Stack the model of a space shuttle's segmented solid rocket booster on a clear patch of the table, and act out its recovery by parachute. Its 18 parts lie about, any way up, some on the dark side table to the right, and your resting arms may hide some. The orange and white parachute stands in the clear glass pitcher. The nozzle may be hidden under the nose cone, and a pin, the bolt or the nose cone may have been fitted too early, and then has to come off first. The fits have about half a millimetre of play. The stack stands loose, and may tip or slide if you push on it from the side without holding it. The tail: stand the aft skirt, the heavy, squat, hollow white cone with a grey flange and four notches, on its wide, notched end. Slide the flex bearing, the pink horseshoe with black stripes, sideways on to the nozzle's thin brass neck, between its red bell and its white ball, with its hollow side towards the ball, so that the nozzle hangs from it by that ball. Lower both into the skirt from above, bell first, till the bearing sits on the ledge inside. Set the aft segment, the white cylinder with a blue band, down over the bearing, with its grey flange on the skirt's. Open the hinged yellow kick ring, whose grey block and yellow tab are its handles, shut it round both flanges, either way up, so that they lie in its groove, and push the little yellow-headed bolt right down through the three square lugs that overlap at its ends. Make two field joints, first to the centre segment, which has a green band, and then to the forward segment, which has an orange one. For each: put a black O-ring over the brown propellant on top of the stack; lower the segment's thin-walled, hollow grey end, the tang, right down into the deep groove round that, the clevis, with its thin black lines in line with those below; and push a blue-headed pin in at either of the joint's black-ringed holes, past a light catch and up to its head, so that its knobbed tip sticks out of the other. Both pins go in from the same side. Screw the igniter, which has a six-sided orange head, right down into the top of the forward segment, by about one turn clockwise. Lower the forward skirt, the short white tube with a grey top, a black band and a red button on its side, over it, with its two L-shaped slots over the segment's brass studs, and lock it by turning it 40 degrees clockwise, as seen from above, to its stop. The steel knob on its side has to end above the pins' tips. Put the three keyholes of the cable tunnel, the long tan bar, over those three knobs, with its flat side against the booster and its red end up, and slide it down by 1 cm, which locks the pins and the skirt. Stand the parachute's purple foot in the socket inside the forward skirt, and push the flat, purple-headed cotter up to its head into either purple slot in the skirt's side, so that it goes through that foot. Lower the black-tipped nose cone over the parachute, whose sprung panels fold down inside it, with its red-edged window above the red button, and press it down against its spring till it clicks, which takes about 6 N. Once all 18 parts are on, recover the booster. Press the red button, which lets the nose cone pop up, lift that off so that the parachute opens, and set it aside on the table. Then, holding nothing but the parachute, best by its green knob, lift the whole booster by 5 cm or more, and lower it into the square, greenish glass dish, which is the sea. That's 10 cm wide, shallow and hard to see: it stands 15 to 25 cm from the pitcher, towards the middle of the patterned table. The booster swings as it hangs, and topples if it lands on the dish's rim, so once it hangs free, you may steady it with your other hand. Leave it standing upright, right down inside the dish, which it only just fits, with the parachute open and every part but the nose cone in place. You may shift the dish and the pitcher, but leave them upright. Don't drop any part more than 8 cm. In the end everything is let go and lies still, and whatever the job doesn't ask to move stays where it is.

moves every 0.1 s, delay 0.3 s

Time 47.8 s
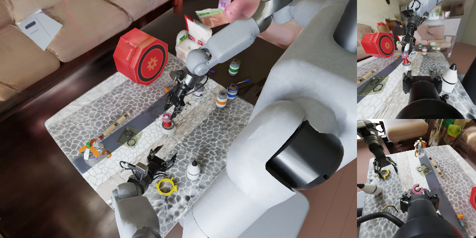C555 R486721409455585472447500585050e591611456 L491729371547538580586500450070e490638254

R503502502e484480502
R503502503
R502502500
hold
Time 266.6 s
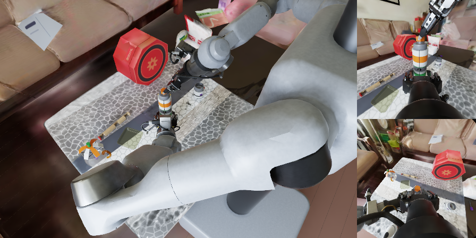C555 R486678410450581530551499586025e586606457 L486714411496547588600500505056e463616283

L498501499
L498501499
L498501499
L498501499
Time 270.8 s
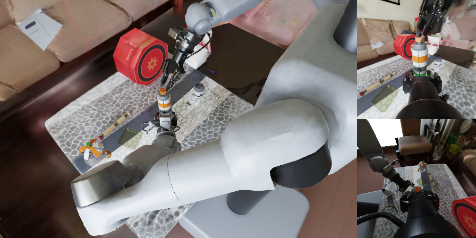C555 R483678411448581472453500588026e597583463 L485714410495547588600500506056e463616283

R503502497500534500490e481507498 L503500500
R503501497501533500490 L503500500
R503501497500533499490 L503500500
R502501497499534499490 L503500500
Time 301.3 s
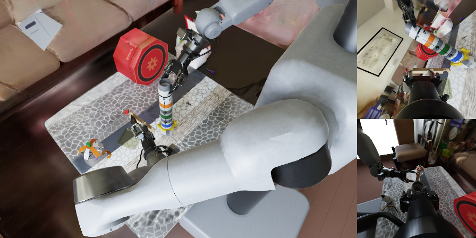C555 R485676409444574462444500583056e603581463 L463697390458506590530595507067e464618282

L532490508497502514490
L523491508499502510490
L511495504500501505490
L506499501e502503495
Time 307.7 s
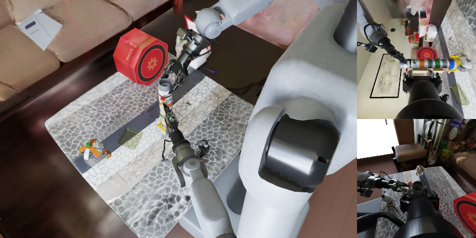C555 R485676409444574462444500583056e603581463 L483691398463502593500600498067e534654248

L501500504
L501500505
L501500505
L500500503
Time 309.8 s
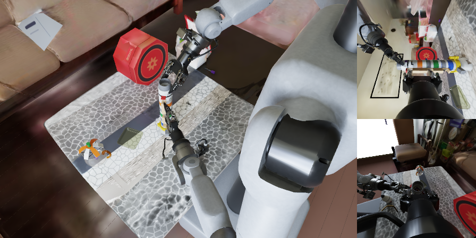C555 R485676409444574462444500583056e603581463 L483694400463501593499600499067e534656251

L501506499
L501506499
L501506499
L501506499
L500505499
L500503499
L500502499499500500514
L500501499499500500509
L500501499499499500508
R499500502
L502501495
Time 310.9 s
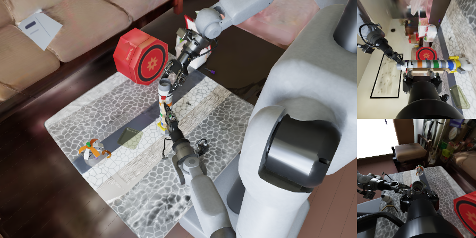C555 R485676409444574462444500583056e603581463 L482693400463501593499600498074e534656251

L504501490
Re497494500 L508501477
Re497494500 L510501467
R500500502501500500521 L492506465501499491500
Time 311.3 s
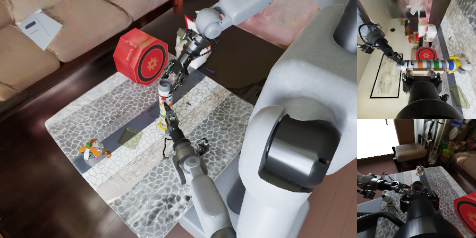C555 R485676409444574462444500583056e603580463 L484693398463502593499600498075e535654248

R500500502501500500521 L473508469503498483500
R500500502500500500519 L451509471505496477500
R498498504500501501506 L441513473506495472500
R506486510 L435515473506495471500
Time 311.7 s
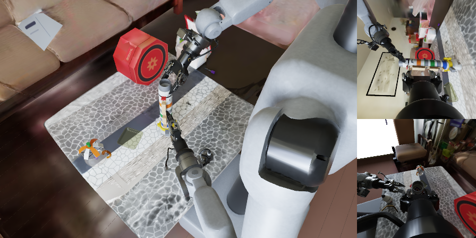C555 R485677408445574462444501583073e603579463 L480696386463505593518598502075e534649242

R515475516 L434513474506496471500
R518467518 L434513473505496472460
R519466517 L433513473505495472460
R524466520498500505500e546489492 L434513474506495471470
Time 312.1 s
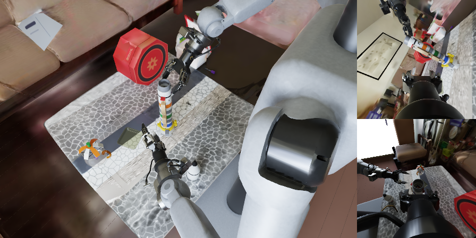C555 R489672411445574462444501583076e608578463 L461702378463512592555582512075e528647240

R528465523495500510500e558496487 L434513473506495471488
R531471526493500514500 L433513472506495471500
R531474524491500517500 L432513472506495471500
R524484521492501513500 L439512475504496475500
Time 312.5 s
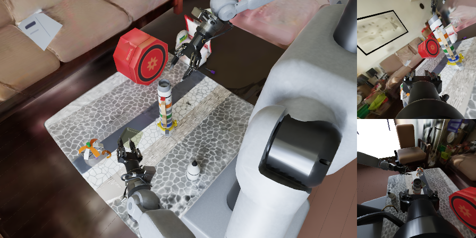C555 R499659418440569458444501583076e626575460 L438708368465520592585548522035e518646243

R517491518495501508500 L445511477503496479500
R507494509498500504500 L460508483503496485500
R502499507 L470505488502496489500
R499499503 L485504493501498494500
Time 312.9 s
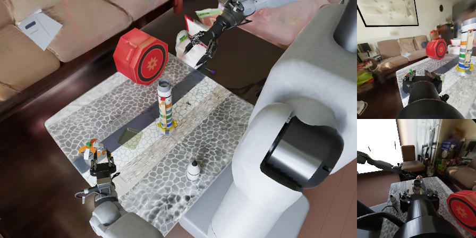C555 R509651425430551450443500582076e643577454 L417713360471525592596510527035e507646249

R499499503 L491500496
R499499503 L496500498
R499499503 L497499499
R499499502 L497499498
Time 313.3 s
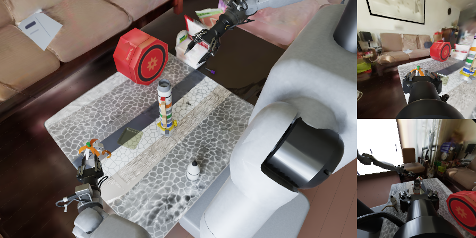C555 R510651426429550450443501582076e645577453 L411714357471526592596501530035e502646254

R499499502 L498499498
R499499502 L498499498
R499499502 L497499498
R499499502 L497500497
R499499502 L497500497
R499499502 L497500498
L497500498
L497499498
L498499498
L498499498
L498499498
L497500498
L497500497
L497500497
L498500498
L498500498
L497500498
L497500498
L498500498
L498499498
L498499498
L498499498
L497500497
L497500497
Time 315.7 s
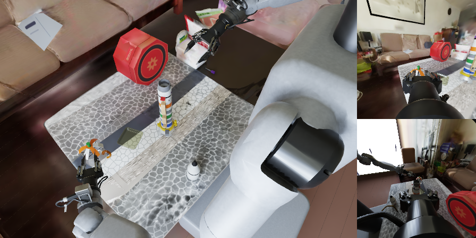C555 R510650427429550451443500582076e645577453 L411714357471526592596501530035e502646254

L497501497
L498500497
L498500497
L493502508
L490504517
L491503520
L493505515
L494507511
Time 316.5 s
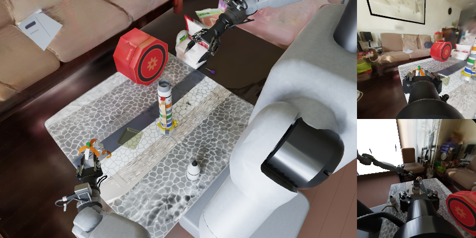C555 R510650427429550451443500582076e645577453 L409714360471526592595501530035e501647256

L495506510
L497504506
L498503504
L498504504
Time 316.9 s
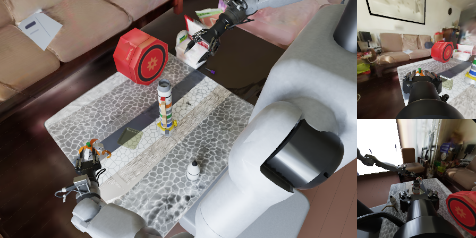C555 R510650427429550451443500582076e645577453 L406716366471526592595501530035e499649262

L498505506
L497504506
L497504506
L498503504
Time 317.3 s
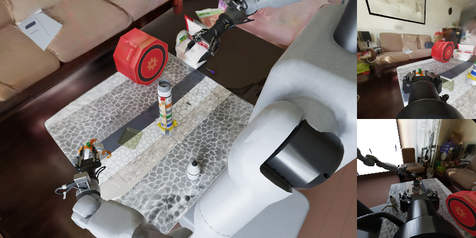C555 R510650427429550451443500582076e645577453 L406716368471526592595501530035e498649265

L499503501499499500466
L499502499499499500466
L501502499500500499477
L501504497500500499486
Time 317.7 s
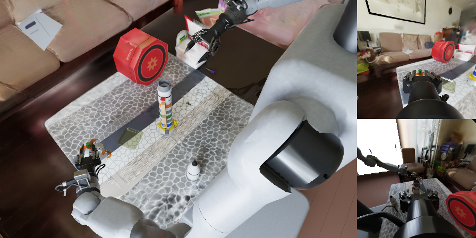C555 R510650427429550451443500582076e645577453 L405717370470526592595501530024e497650267

L500504497499500500486
L500503499499499500486
L500502499
L501503498
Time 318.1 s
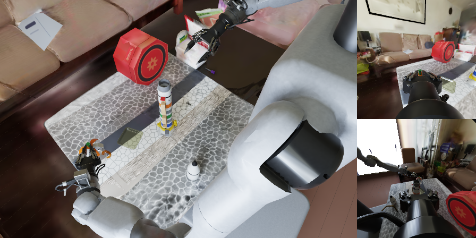C555 R510650427429550451443500582076e645577453 L405716370471526592595501530015e497650267

L500503497
L500503497
L500503497
L500503497
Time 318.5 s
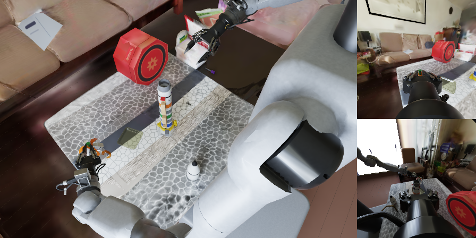C555 R510650427429550451443500582076e645577453 L405716370470527592595501531015e498649264

L500503497
L500503497
L500502498
L500502498
L500502498
L500502499
L500502499
L500502498
L500502498
L500502499
L500502499
L500502498
L500502498
L500502499
L500502499
L500502498
L500502498
L500502499
L500502499
L500487498
L500473498
L498461499
L498458502
L499459502
L498459501
L501459501
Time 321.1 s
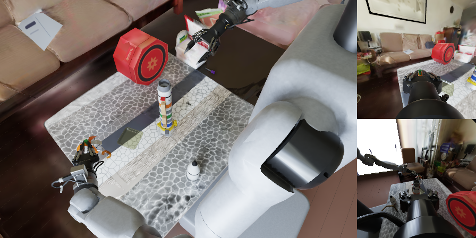C555 R510650427429550451443500582076e645577453 L405706370470528591595500531015e498647258

L504459503501501501490
L523457512502505501490
L537454520502507501490
L547453525502507500490
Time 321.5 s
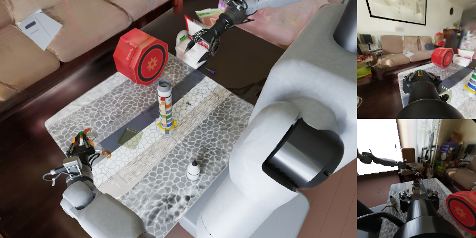C555 R510650427429550451443500582076e645577453 L408689371472527592596500529015e500643250

L547452525502507501490
L548452524502508501490
L546452524502508501490
L546452524502508501490
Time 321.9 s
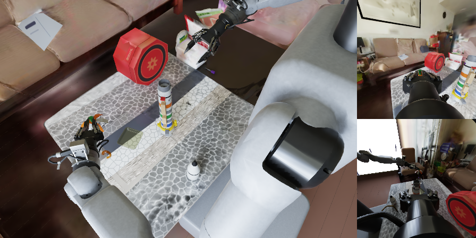C555 R510650427429550451443500582076e645577453 L423674379480526594598500521015e501640245

L546452524502507501490
L546452524502507501490
L547452524502508500490
L546451524502508501490
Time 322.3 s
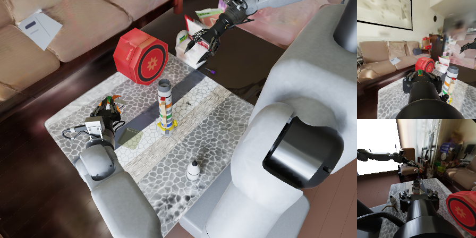C555 R510650427429550451443500582076e645577453 L445655390491525596600499509015e501638243

L547451525502508501490
L552459526501509501490
L554465527501509501490
L551479526500509501490e480496516
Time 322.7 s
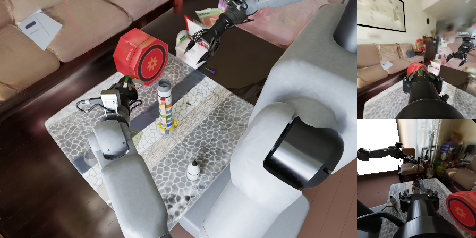C555 R510650427429550451443500582076e645577453 L460640398500524597600499500015e498638246

L546489524499509501490e478492515
L534497516498507502490
L525497512500505501490
L512498506
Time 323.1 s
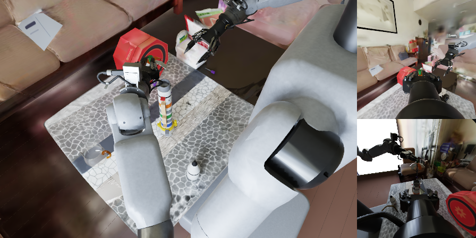C555 R510650427429550451443500582076e645577453 L481632409512526596599500487015e493639252

L504499503e493493500
Le493492498
hold
hold
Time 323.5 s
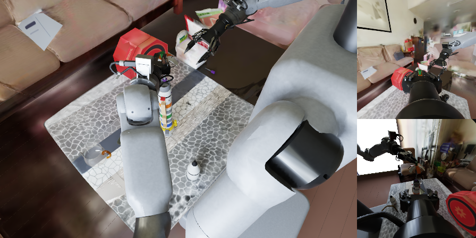C555 R510650427429550451443500582076e645577453 L486631411515526595599500484015e490638254

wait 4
L500506500
L500512500
L500517499e497492494
L501516499e494489493
